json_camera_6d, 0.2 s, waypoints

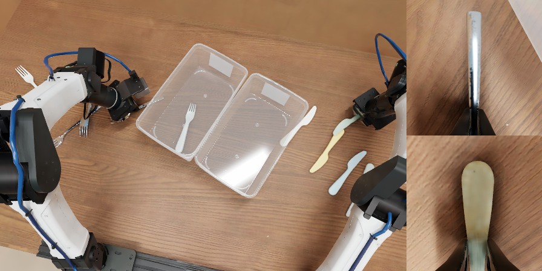R 473 -61 788, 7 15 99, 55 82 -17, 16. L -207 -84 795, 41 15 90, 46 81 -35, 7. Camera 748, 0 -30 -95
{"right": {"position": [0.473, -0.061, 0.788], "rotation": [0.833, -0.552, 0.023, 0.548, 0.820, -0.168], "gripper": 0.016}, "left": {"position": [-0.207, -0.084, 0.795], "rotation": [0.783, -0.562, -0.266, 0.464, 0.813, -0.351], "gripper": 0.007}}

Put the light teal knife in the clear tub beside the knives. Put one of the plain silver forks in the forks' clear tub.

{"right": {"position": [0.463, -0.063, 0.767], "rotation": [0.835, -0.549, 0.049, 0.548, 0.818, -0.176], "gripper": 0.000}, "left": {"position": [-0.214, -0.088, 0.779], "rotation": [0.787, -0.567, -0.245, 0.467, 0.806, -0.365], "gripper": 0.000}}
